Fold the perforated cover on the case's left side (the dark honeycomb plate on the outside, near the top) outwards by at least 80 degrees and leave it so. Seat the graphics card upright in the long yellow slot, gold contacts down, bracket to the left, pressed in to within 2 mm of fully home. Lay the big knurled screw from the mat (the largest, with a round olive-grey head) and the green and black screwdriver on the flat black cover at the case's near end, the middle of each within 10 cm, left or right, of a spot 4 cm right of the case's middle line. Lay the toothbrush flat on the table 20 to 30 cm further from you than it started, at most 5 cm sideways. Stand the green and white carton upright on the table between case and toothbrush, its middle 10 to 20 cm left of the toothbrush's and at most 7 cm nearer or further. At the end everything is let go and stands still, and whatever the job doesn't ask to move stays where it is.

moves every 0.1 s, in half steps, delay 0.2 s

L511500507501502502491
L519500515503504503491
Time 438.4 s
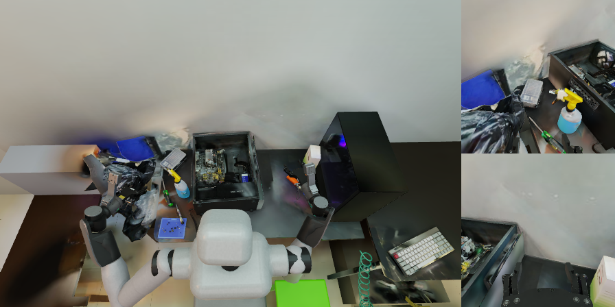C556 R583756404473523593596501527071e571787284 L394759375530557577593500464070e400763261

L526500519505504505494
L526500519505504505500e489486495
L528498520505506503500e485482494
L523504516501506504500
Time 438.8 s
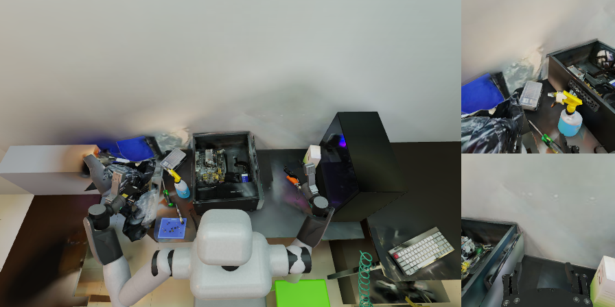C556 R583756404473523593596501527071e571787284 L398758379530555578593503462062e400764261

L524502517503504505500
L526498519505504505500
L519498513
L517500513501504502490
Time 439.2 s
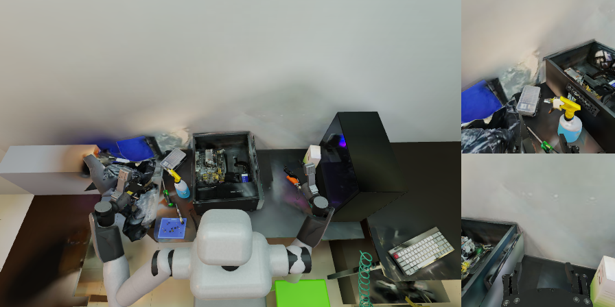C556 R583756404473523593596501527071e571787284 L403759382530555578591507460062e398762262

L521500516503504505490
L524500519502506507493
L526500519502506507500e487488509
L526498519503506505500e485488509
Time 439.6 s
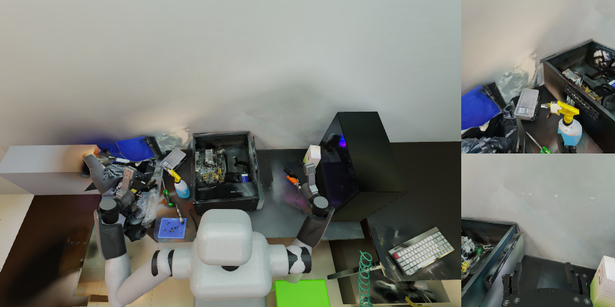C556 R583756404473523593596501527071e571787284 L406760385531555578590510457053e398762263

L528500518503506505500
L526502519503506505500
L526500519503506505500
L524500519502504507491
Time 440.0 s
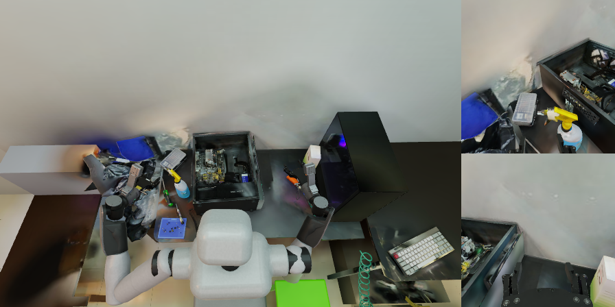C556 R583756404473523593596501527071e571787284 L411760388532554578588513455052e396761266

L526500519502504507491
L528500520502506507494
L526502519500506506500e481482516
L524502519500506508500e481480518
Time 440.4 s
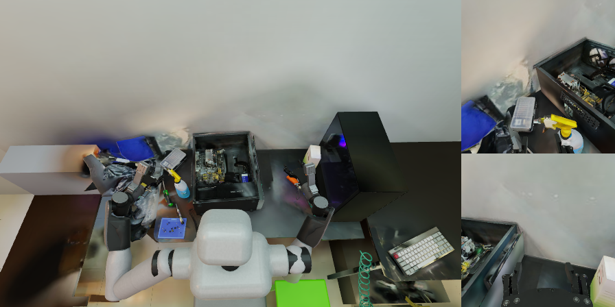C556 R583756404473523593596501527071e571787284 L416760392532554578586518452044e394760269

L522504518500506508500
L524502519500506506500
L523502521502506507500
L522504520500506508490
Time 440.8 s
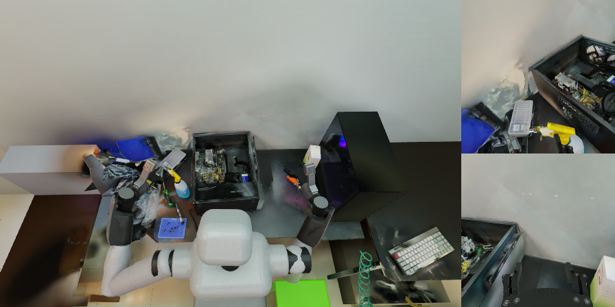C556 R583756404473523593596501527071e571787284 L421761396533556576583522449044e391758273

L522506518498506508490
L522504520497506510494
L522504520497506510500e478470529
L522504520497506510500e480468530
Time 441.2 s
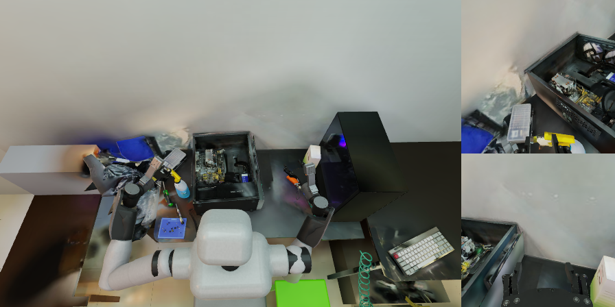C556 R583756404473523593596501527071e571787284 L425762400533558574579526445035e389755278

L520506518497506510500
L522506518497506510500
L513504514498504506500
L511504513495504509490
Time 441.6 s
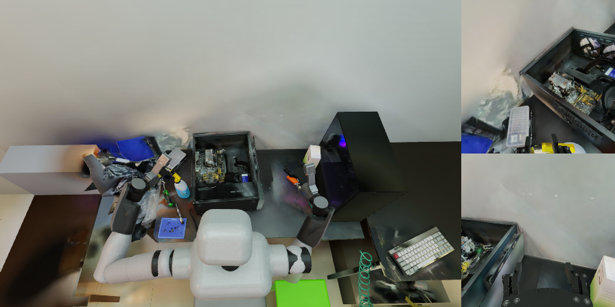C556 R583756404473523593596501527071e571787284 L430763403532562572575529441035e386750284

L514508516493506512490
L520508520492508514493
L520508520492508514500
L515504514495506511500e493472535
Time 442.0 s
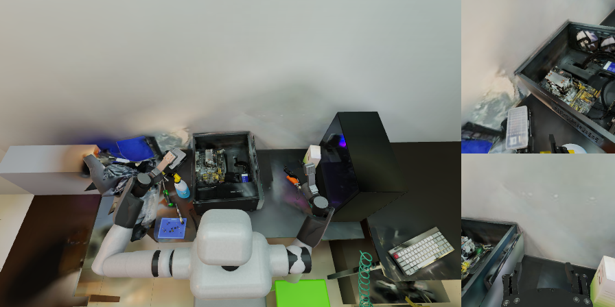C556 R583756404473523593596501527071e571787284 L433765406530567568571532437025e384746290

L513506514492506514491e495468542
L512512518489508520491
L516510519487510519494
L516510519486512521491
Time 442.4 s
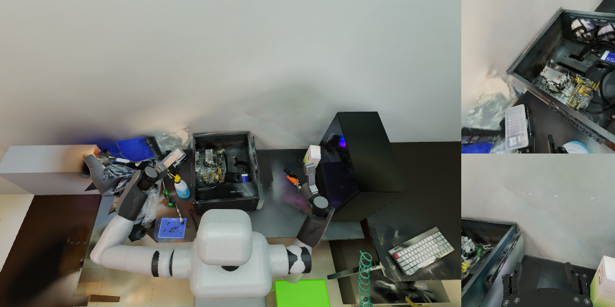C556 R583756404473523593596501527071e571787284 L436768408526575561563535431017e384741300

L514512518485514527492
L510506515491510518495
L512504518493514519492
L510512517489518526493
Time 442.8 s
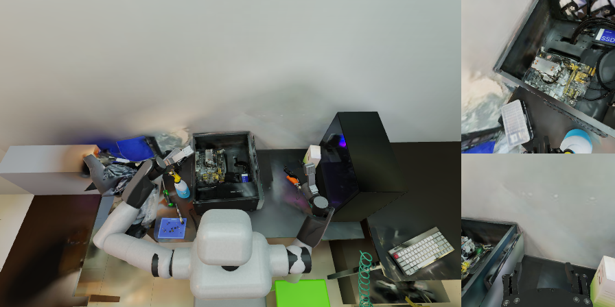C556 R583756404473523593596501527071e571787284 L438770411518584552552536423007e386736312

L515512521490522530500
L514510524492522529500
L510506515495514517500
L509506513498512514500e508466523
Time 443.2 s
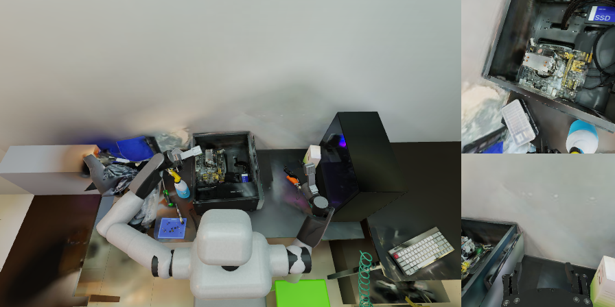C556 R583756404473523593596501527071e571787284 L440774415508590544533539414000e389730320

L507512512498514516500e508464523
L507512514499516518500
L505506512499510512500
L507510506498506506500
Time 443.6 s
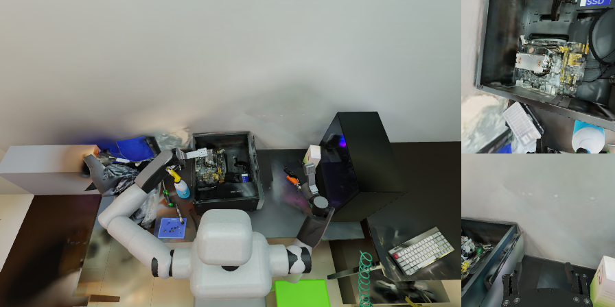C556 R583756404473523593596501527071e571787284 L442776417502591542520541411000e391725325

L507512506501504504500e504482509
L505514503501504504500e502480507
L501510504500504506500
L503510505
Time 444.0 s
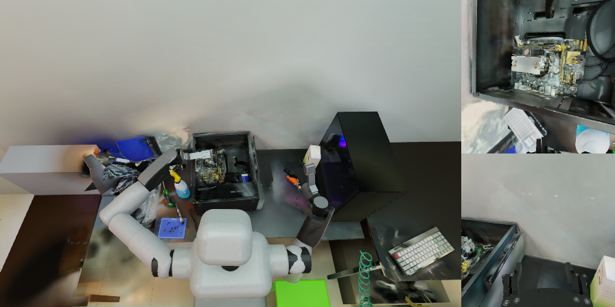C556 R583756404473523593596501527071e571787284 L443778418501591541515541410000e392723328

L505510503499504504500
L503510503
L504510501
L503508503501502502500e503484505
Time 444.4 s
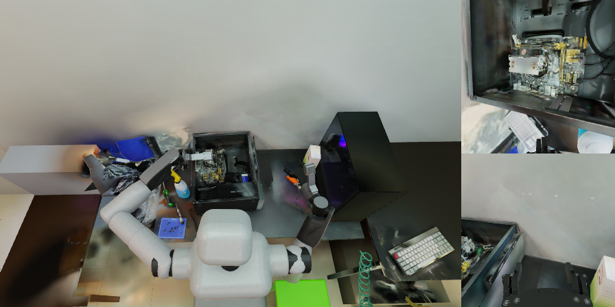C556 R583756404473523593596501527071e571787284 L444780419500591541512541410000e393722329

L503510503e503482505
L501506504501502504500
L503506503499504504500
L503506503
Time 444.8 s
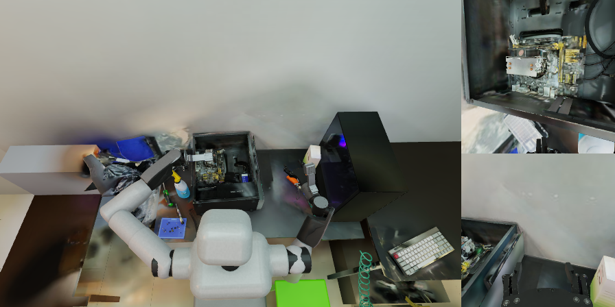C556 R583756404473523593596501527071e571787284 L445782419499591541511541410000e394720330

L503508503501502502500
L503508503
L504510501499502504500
L504508501
